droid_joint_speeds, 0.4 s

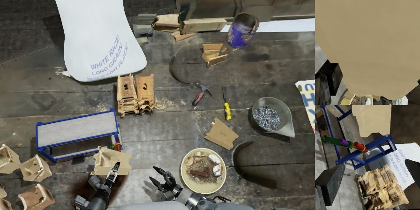R joints -53 41 -53 93 -34 5 43, 307 -1 250, 64 77 -6, 40 -26 88, 80. L joints 110 -67 -27 -123 -87 7 -4, 340 158 292, 85 -32 -41, 28 -37 89, 72. Camera 68 -4 1494, 43 -3 -90, -5 -100 1

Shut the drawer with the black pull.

[0.03, -0.49, 0.32, 0.26, 0.87, 0.14, -0.66, 0.09, -0.08, 0.34, -0.41, -0.34, 0.23, 0.09, -0.56, 0.50]
